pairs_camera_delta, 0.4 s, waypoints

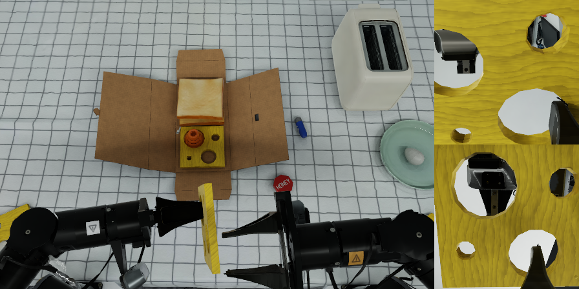R 21 140 475, -99 11 2, 10 99 -12, 41. L -29 99 550, 98 -14 14, -12 19 98, 14. Camera 857, 0 -39 -92

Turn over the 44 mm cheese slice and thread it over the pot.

R: position x=-3 y=+3 z=-5 rotation rx=+0.2 ry=-0.9 rz=-0.3 grip=+1 | L: position x=-1 y=+0 z=+0 rotation rx=+0.3 ry=-0.1 rz=+0.0 grip=-14
